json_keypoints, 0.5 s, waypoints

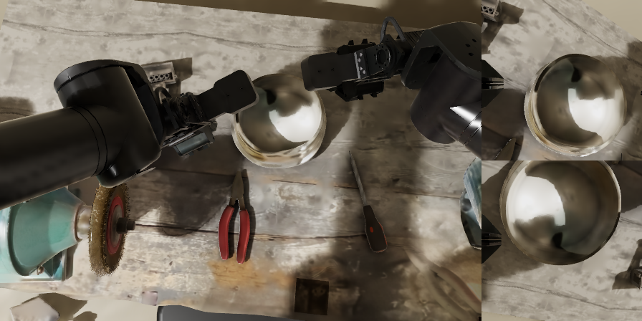R 607 -148 117, 26 32 -91, 93 16 32, 0. L 524 73 130, 35 -27 -90, -89 -40 -23, 0. Camera 232 20 883, 29 -1 -96, -2 -100 0
{"right": {"points": [576.5, -186.7, 225.8, 598.0, -149.4, 113.4, 616.6, -146.2, 119.8]}, "left": {"points": [481.5, 104.4, 237.5, 514.9, 68.6, 127.5, 532.6, 76.6, 132.1]}}

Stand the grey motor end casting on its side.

{"right": {"points": [600.4, -211.7, 221.9, 611.1, -172.7, 108.5, 629.6, -167.3, 113.8]}, "left": {"points": [494.1, 100.3, 224.8, 523.8, 70.2, 112.0, 542.0, 77.1, 116.8]}}
